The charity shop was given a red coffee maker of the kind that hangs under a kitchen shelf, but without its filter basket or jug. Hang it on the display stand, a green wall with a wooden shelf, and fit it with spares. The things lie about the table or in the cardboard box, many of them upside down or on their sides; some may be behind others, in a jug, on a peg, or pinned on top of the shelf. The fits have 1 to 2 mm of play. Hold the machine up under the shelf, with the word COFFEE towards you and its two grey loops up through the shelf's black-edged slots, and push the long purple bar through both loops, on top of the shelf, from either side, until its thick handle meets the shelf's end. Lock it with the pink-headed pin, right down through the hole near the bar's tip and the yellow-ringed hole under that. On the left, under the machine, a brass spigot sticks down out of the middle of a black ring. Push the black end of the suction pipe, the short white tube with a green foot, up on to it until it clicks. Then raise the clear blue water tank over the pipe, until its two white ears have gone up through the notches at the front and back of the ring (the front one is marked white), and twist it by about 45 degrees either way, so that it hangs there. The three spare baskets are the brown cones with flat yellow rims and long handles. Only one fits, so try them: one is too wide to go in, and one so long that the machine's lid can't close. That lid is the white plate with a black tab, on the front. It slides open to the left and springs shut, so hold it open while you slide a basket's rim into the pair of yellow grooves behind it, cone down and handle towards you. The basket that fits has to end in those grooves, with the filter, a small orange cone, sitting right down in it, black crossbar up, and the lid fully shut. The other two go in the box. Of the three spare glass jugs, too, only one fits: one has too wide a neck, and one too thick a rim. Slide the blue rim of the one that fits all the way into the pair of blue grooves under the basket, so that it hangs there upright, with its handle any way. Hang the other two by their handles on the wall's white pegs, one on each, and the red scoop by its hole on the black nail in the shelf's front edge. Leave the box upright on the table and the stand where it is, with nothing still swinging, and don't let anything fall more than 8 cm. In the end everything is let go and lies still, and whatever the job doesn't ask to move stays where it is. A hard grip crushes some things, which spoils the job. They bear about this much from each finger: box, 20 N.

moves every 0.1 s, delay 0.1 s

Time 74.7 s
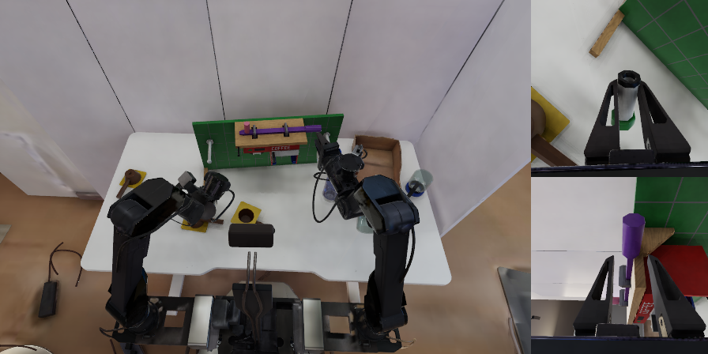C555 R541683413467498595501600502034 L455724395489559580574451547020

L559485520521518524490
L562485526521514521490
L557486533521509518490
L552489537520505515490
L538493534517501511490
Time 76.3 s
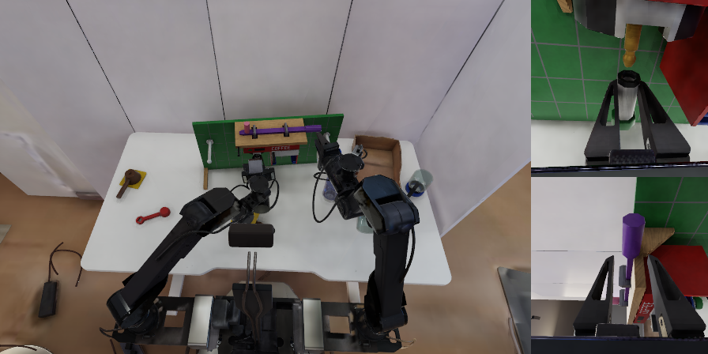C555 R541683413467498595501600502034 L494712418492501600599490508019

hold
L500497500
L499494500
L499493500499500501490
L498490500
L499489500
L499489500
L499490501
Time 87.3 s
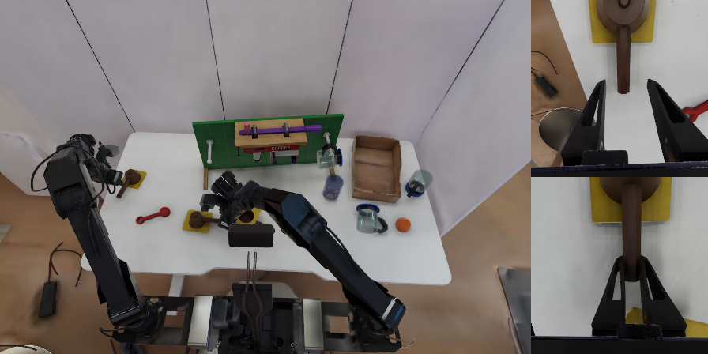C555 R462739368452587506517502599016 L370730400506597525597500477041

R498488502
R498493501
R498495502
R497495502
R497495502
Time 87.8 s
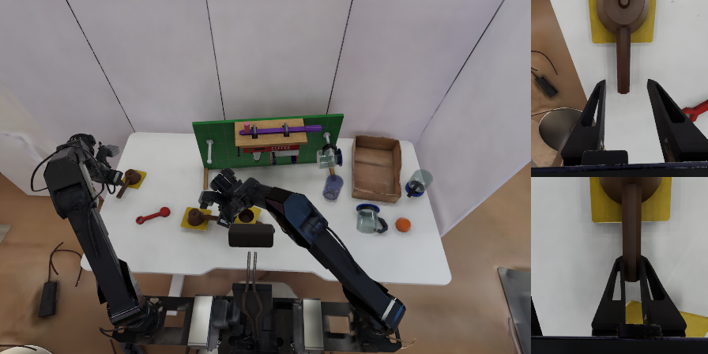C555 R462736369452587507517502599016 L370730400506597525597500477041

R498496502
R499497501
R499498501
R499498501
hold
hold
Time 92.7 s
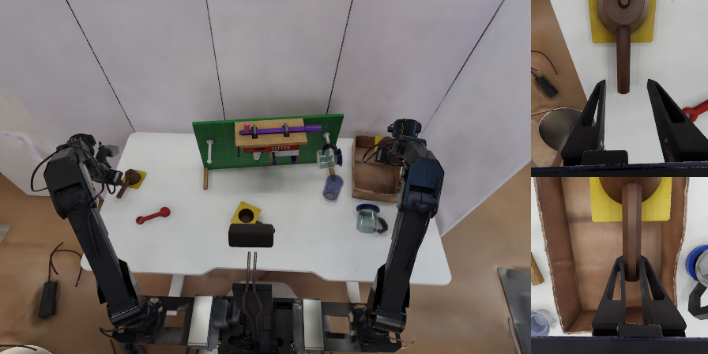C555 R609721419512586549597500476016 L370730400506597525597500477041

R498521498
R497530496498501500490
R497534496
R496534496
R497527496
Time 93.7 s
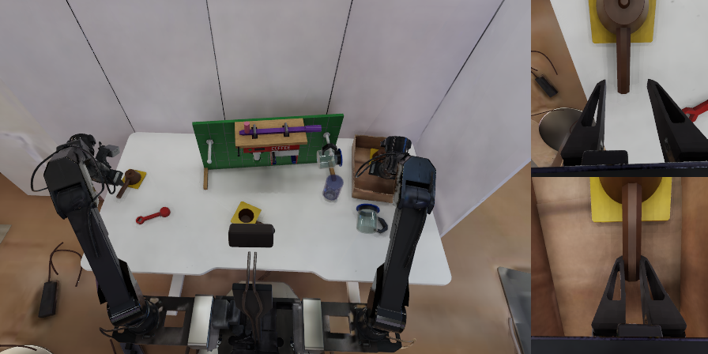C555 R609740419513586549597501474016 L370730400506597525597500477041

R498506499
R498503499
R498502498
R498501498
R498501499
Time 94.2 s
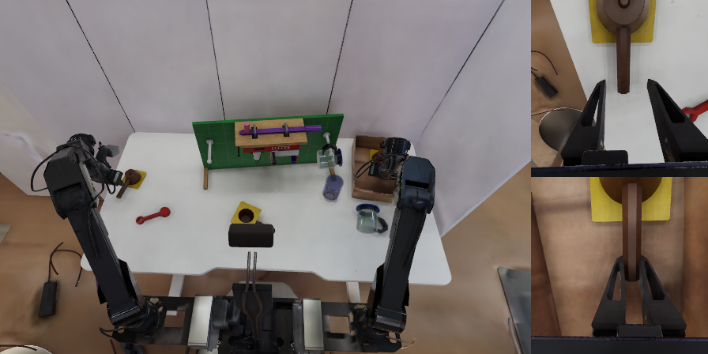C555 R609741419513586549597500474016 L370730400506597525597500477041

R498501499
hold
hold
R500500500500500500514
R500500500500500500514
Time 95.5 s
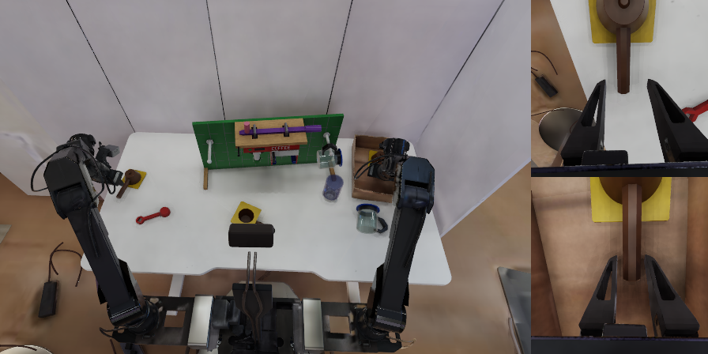C555 R608742418512587549597500475028 L370730400506597525597500477041

R498478489
R497472486
R496470485
R497478488
R498486493
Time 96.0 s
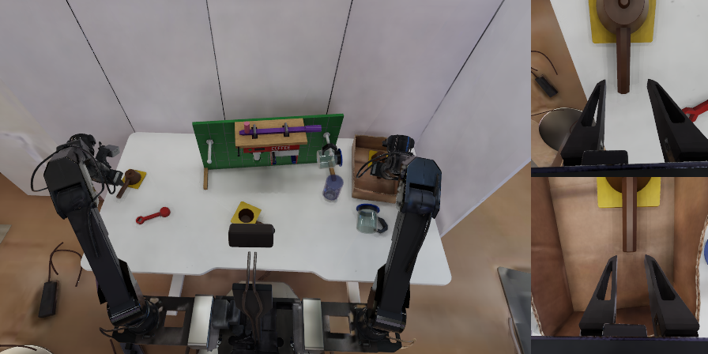C555 R607731412512586549597500475028 L370730400506597525597500477041

R499495496
R499500498
R499501498
R499501499
hold
R496499498499499500513
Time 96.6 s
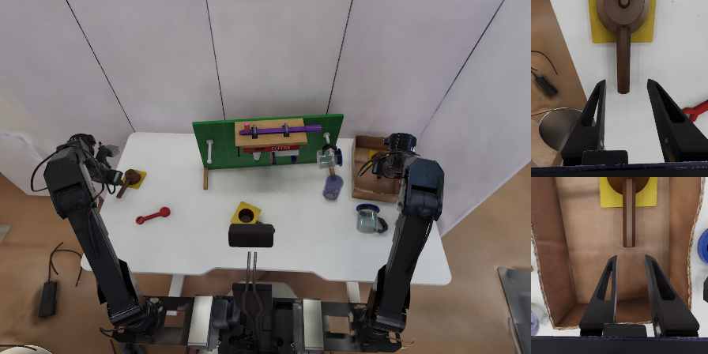C555 R606728411513586550597500475028 L370730400506597525597500477041

R492497497499498500513
R476489492499493500507
R462481486498488500500
R448473479499484500500
R442472474499482500500
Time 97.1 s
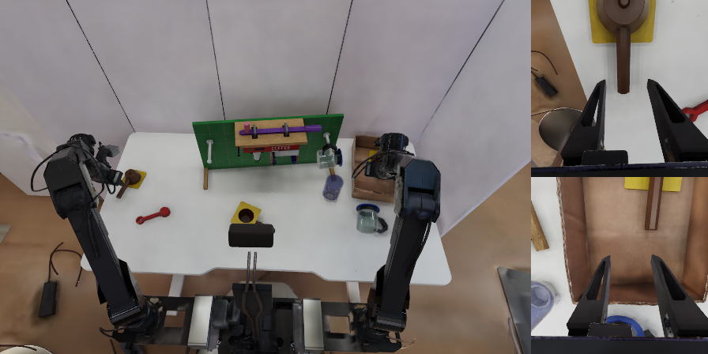C555 R596725407508588547599499485041 L370730400506597525597500477041

R439477468498480500500
R439481466498480500500
R439487463497479500500
R439491462497478500500
R439496462497477499500
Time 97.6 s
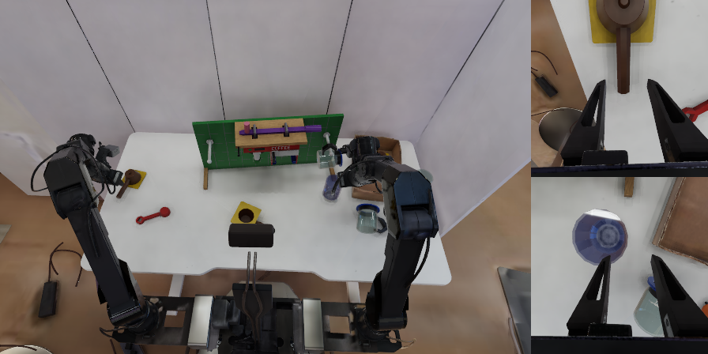C555 R566716392492590543598499519041 L370730400506597525597500477041

R438500462497475499500
R436506465497474500500
R436509467497473500500
R435513472498472499500
R434516477499471499500
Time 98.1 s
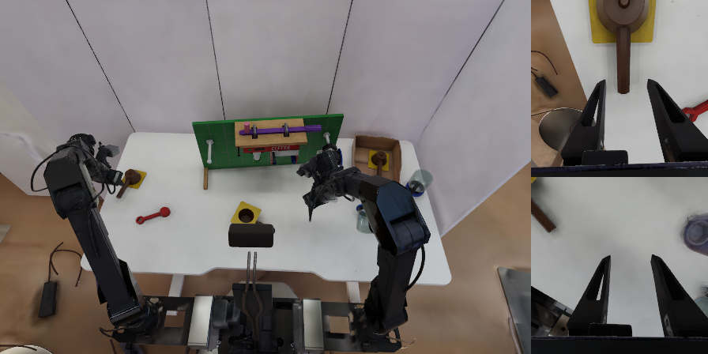C555 R532718373475592531577499564041 L370730400506597525597500477041

R436523481498471500500
R438525485499473500500
R451524490500478500500
R461522492499482500500
R477513496499489500500
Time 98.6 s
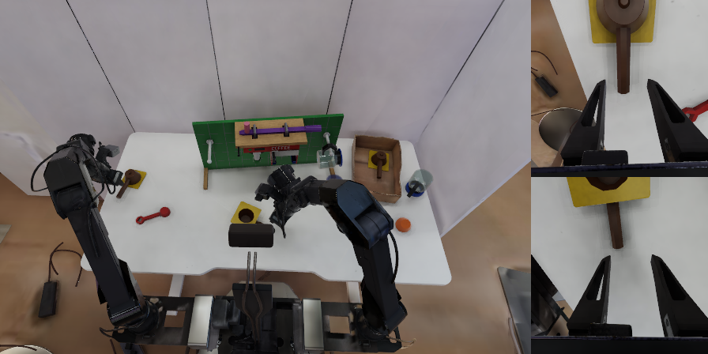C555 R507728366466593517545500589041 L370730400506597525597500477041

R486507499500495501500
R494503500
R497500501
hold
R499499501
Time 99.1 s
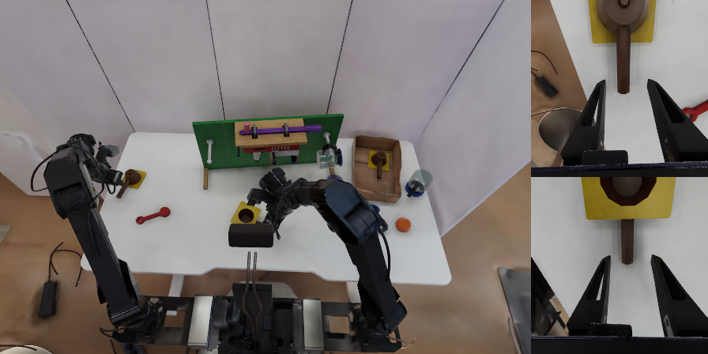C555 R502731366465593514539501592041 L370730400506597525597500477041

R498499501
R498499501
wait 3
R499503500
R498507500
R495516500
R492525500
R493529499
R495526499
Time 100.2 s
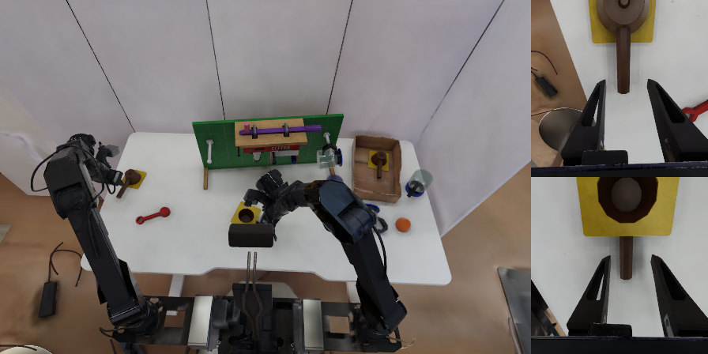C555 R499736367463592516538500592041 L370730400506597525597500477041

R495521500
R494520501
R496516501
R498512500
R499505500501500500460
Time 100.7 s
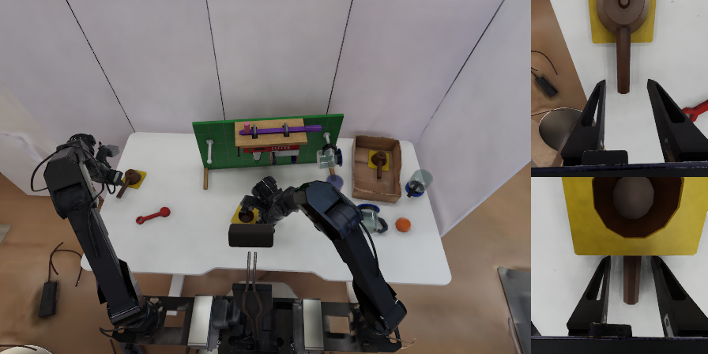C555 R496745367464592514538501592041 L370730400506597525597500477041

R499502500501500500460
R501501499500500499474
R502501499499500499485
R502502498499500499485
R503503498499501499485
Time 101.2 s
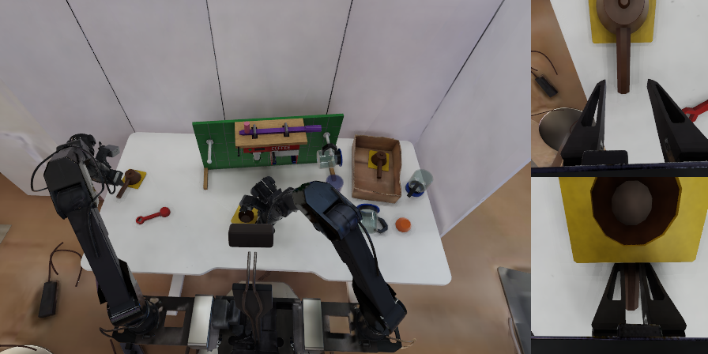C555 R495745368463592515538500592016 L370730400506597525597500477041

R502497499
R501492499
R501483500
R500477500
R497476503
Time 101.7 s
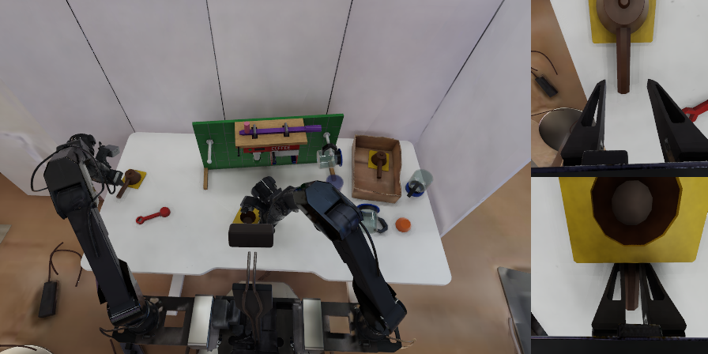C555 R497744366466593512538502592016 L370730400506597525597500477041

R496481505502500502490
R497490503
R498495502
R498496502
R498496502
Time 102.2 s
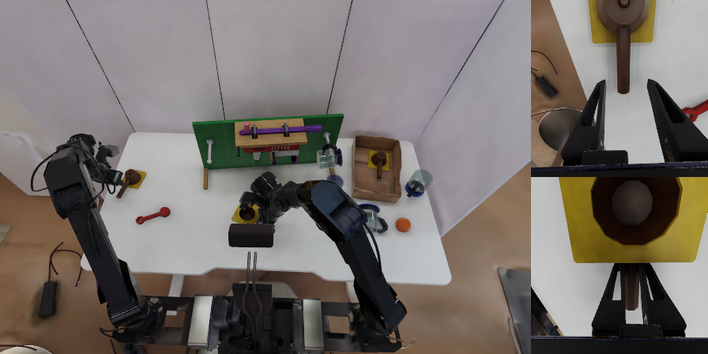C555 R497739367465593513538502592016 L370730400506597525597500477041

R498496502
R498496502
R498497502
R499498502
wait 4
R505497502500502500490
R509495503500504500490
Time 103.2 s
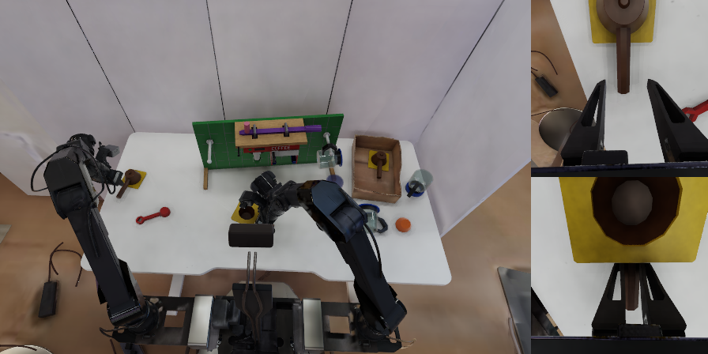C555 R496737367465593514539501592016 L370730400506597525597500477041

R525483509500510501490
R539474514500515501490
R553465517502520501490
R559461516502522501490
R563461514503521501490
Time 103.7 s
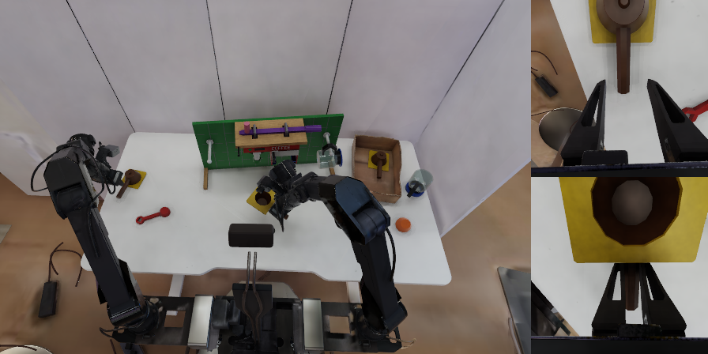C555 R511725374467591524559501581016 L370730400506597525597500477041

R565462514505521500490
R567466514506520498490
R567470515506519498490
R568478519505522500490
R570484522503524502490
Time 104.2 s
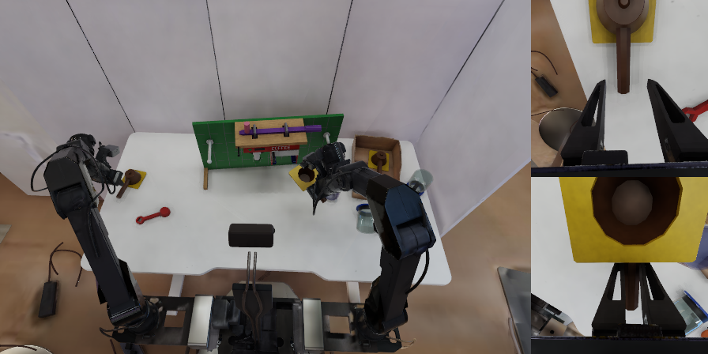C555 R546706383480588544585493552016 L370730400506597525597500477041

R569496528499525504490
R567505533497526505490
R563517540496523504490
R559527541494520503490
R555533541493517501490
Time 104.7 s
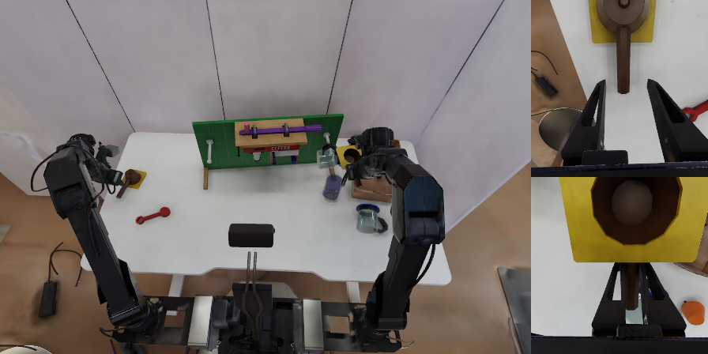C555 R576707397493588548598499517016 L370730400506597525597500477041

R553536539494515500490
R543534530495511500490
R535531521495508499490
R521522512496505499490
R512512508499503500490
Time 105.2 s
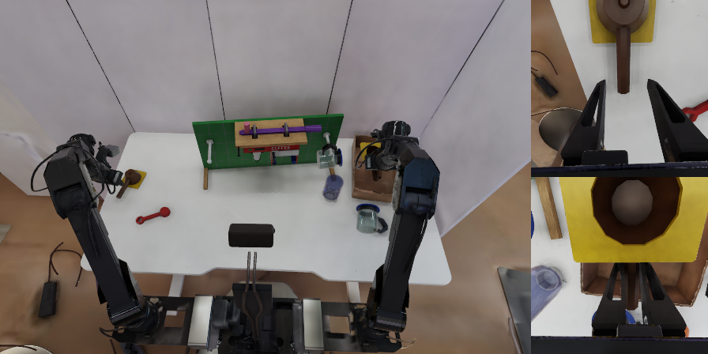C555 R597722411501592540600500497016 L370730400506597525597500477041

R505505503
R502503500
R501502500
R501503499
R501503499
R501503499
R501503499
R500502499
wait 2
R499505500
R498509500
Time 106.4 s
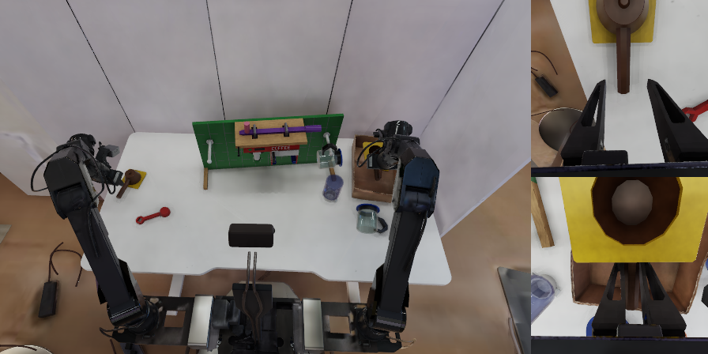C555 R599723413502591541600500496016 L370730400506597525597500477041

R498520499499502500490
R499528498499503500490
R498533497498502500490
R497533497498502500490
R498525498
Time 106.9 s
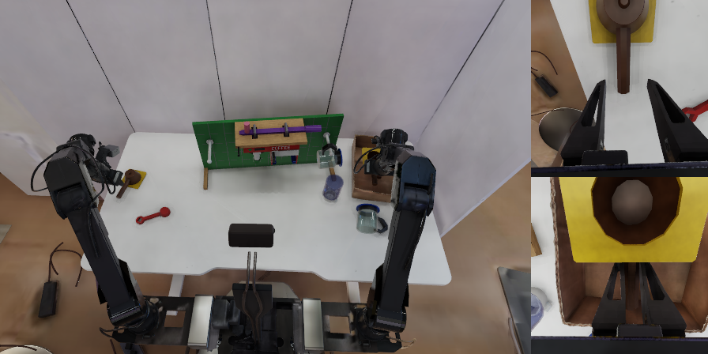C555 R599733413504591541600500491016 L370730400506597525597500477041

R498519498
R499516499
R499515499
R499512499
R498509499
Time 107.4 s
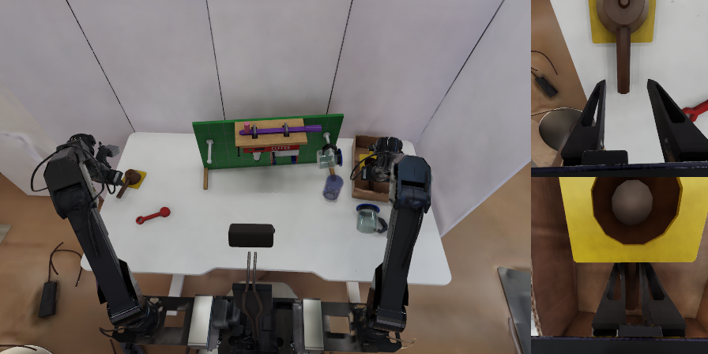C555 R599742413504591541600500490016 L370730400506597525597500477041

R498506499
R499503499
hold
hold
hold
R499500500500500500514
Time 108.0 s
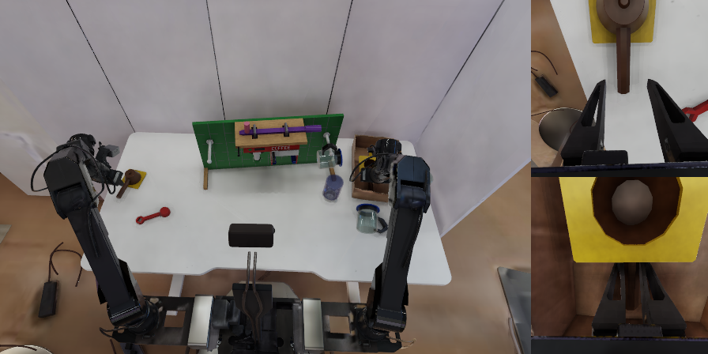C555 R599743413504591541600500490016 L370730400506597525597500477041

R499500500500500500514
R499500500500500500511
hold
hold
hold
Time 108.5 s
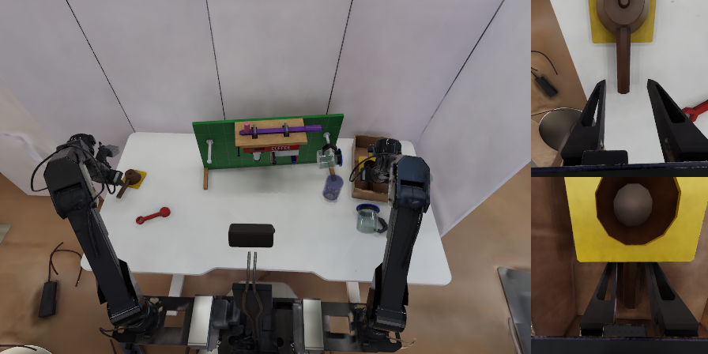C555 R599743413504591541600500490028 L370730400506597525597500477041

hold
R499496498
R499493496
R500486493
R501477491
R501470490
R500468488
R500476491
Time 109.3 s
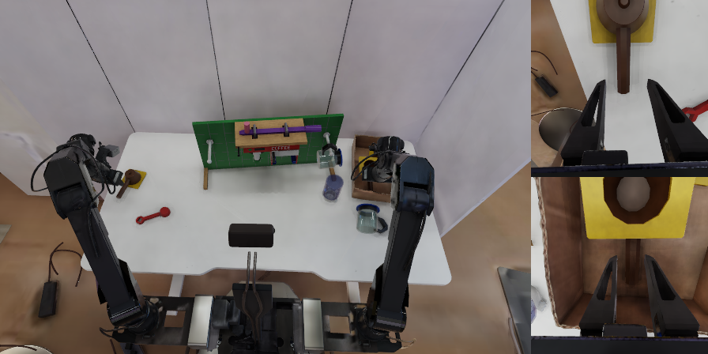C555 R598735409504592540600500490028 L370730400506597525597500477041

R501485495
R501494497
R501499499
R501500499
hold
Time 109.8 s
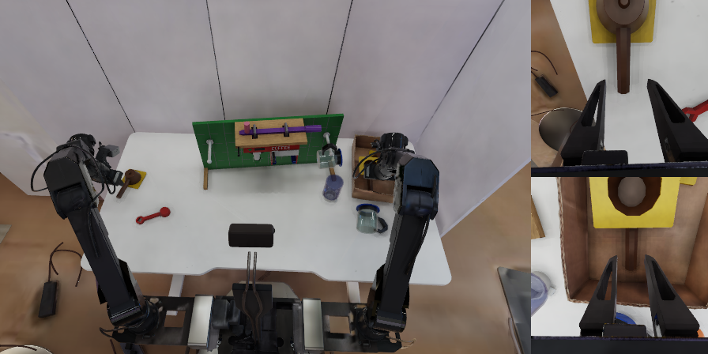C555 R598730407504591541600500490028 L370730400506597525597500477041

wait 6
R503498498499501500540
R506496496498502500540
R517491484493506501533
R526486474490510502514
R535487461485514502505
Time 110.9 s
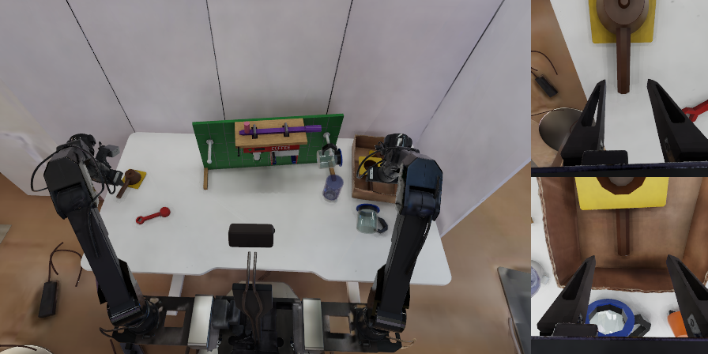C555 R601729401504595531599500486073 L370730400506597525597500477041

R538489452482515503500
R534497450481515505500
R531504450481515505500
R522510459484512504500
R515513468486510504500
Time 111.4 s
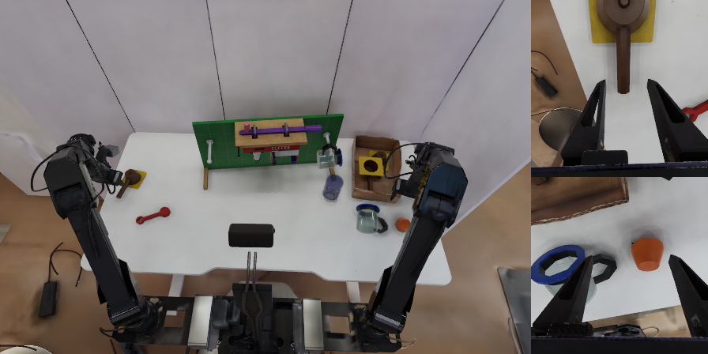C555 R617727376501600499593499462075 L370730400506597525597500477041

R508509480491506503500
R504506490496503502500
R502502497
hold
hold
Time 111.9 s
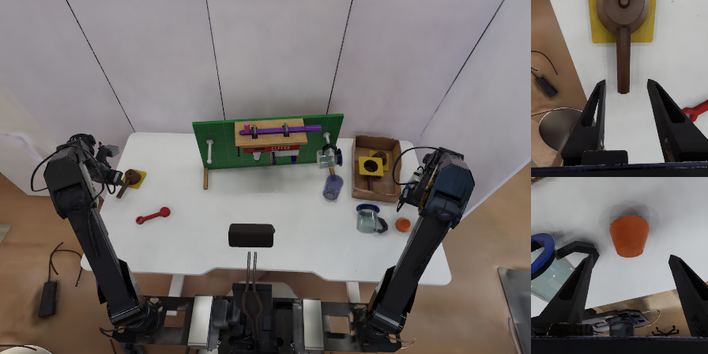C555 R620730369497599488590498455075 L370730400506597525597500477041

hold
R500504500500500501500
R500508500500501502500
R501518498500503504500
R500527496500504506500
R499528494499503504500
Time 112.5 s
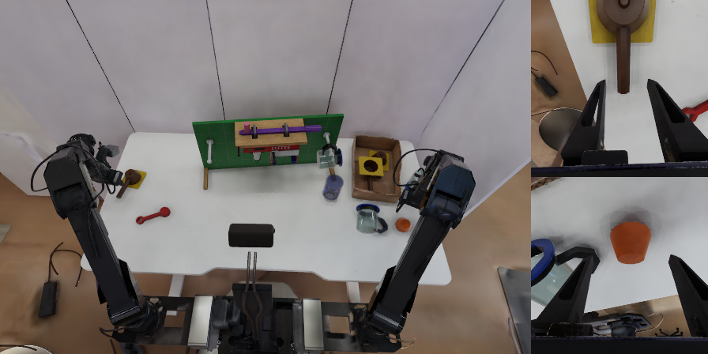C555 R620734369493599490588501453075 L370730400506597525597500477041

R499525494499502502500
R497521496
R496520497
R497516497
R497511498
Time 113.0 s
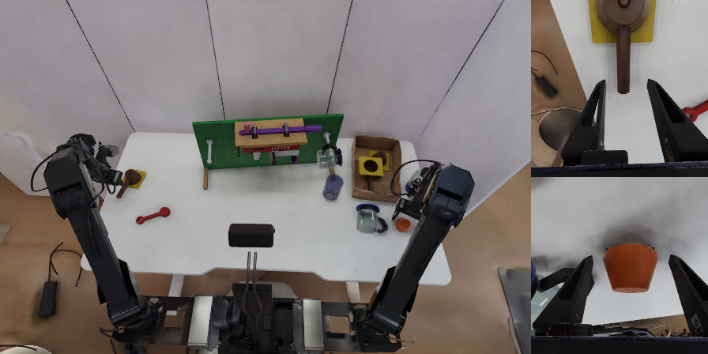C555 R620745367491599490587503451075 L370730400506597525597500477041

R498506499500500501460
R499503500500500501460
R499501500499500500460
R499501500499500500460
R499502500500499500460
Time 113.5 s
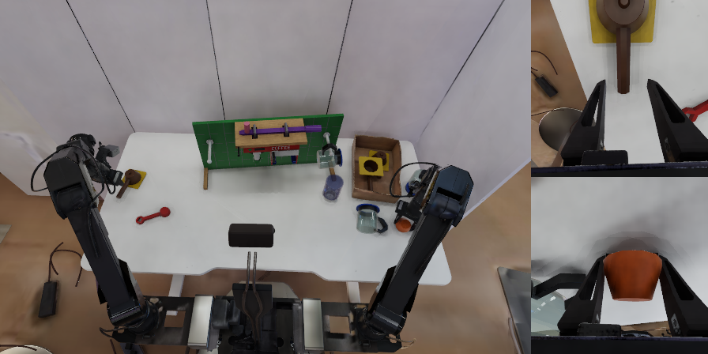C555 R619747367490599490587504451050 L370730400506597525597500477041

R499502500500500500460
R500496501
R501492502
R500482501
R501475502
R501478502
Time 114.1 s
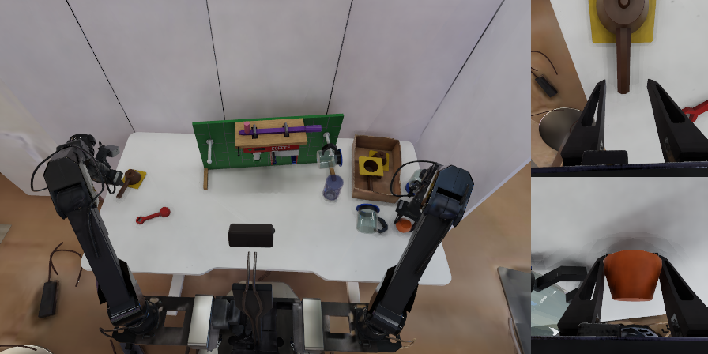C555 R619744366488599487587504451050 L370730400506597525597500477041

R502483504
R501491502
R501496501
R500497501
R500497501
